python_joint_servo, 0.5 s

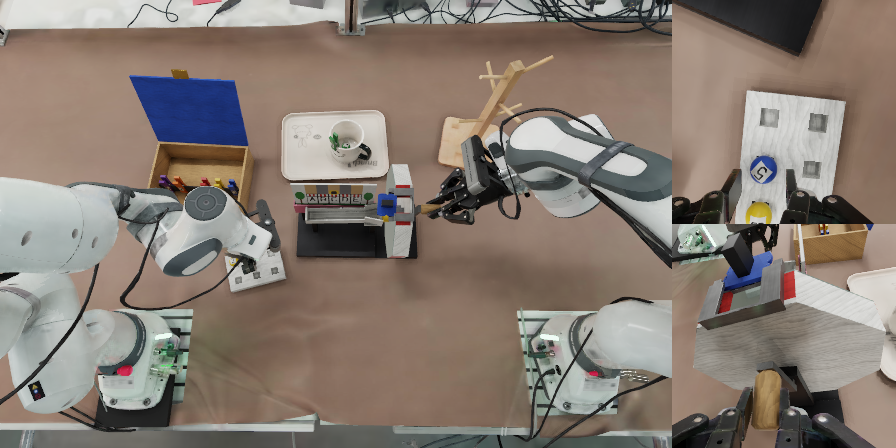R joints 0 -22 36 -157 79 129 -109, 281 -181 205, -12 67 -73, 98 -1 -18, 23. L joints -65 -5 14 -167 -2 163 18, 210 264 55, -1 0 -100, -93 -37 1, 37. Camera -43 27 1046, 32 1 -95, 0 -100 -1
right.servo_j([0.003, -0.379, 0.625, -2.744, 1.373, 2.252, -1.902])
right.gripper.move(0.023)
left.servo_j([-1.132, -0.079, 0.248, -2.915, -0.032, 2.838, 0.319])
left.gripper.move(0.037)

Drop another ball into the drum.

right.servo_j([0.008, -0.399, 0.622, -2.752, 1.372, 2.244, -1.889])
right.gripper.move(0.000)
left.servo_j([-1.150, -0.003, 0.245, -2.894, -0.097, 2.886, 0.362])
left.gripper.move(0.038)
